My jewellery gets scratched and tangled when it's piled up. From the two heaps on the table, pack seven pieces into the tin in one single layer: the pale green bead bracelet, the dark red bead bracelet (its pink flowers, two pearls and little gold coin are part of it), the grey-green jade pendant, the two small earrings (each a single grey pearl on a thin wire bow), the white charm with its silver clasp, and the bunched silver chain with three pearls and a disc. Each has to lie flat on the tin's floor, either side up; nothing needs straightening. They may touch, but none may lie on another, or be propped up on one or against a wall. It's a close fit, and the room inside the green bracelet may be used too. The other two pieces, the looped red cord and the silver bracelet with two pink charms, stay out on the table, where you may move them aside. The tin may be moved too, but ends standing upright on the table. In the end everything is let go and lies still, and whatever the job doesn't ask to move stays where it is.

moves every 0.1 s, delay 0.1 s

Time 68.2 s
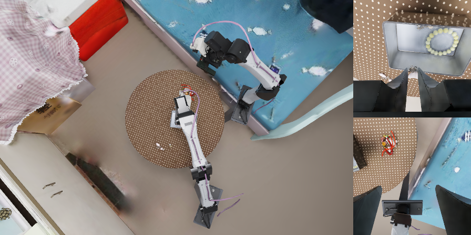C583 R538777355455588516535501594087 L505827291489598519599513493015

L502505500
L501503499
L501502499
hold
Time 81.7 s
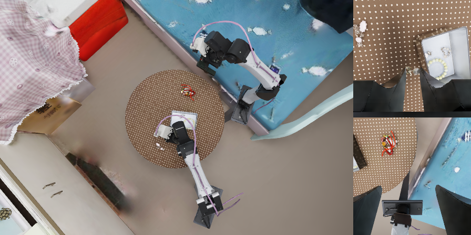C583 R538777355455588516535501594087 L499824277458583537545483588022

L542482551507574511500
L544487553509575509500
L542495551509570507500
L541497549511566505500
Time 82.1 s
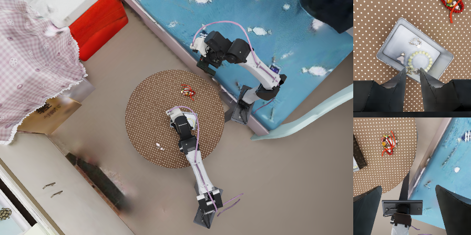C583 R538777355455588516535501594087 L509821292486578561591486539022

L532506533509547502500
L523513517507530500500
L514510508506516500500
L509508503504510499500
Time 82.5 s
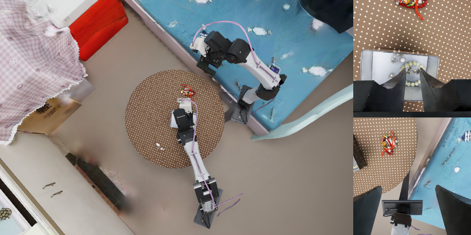C583 R538777355455588516535501594087 L516826301511575565599486498022

L508505500502507499500
L507501501502506499500
L506499502502506499500
L506499502502505498500
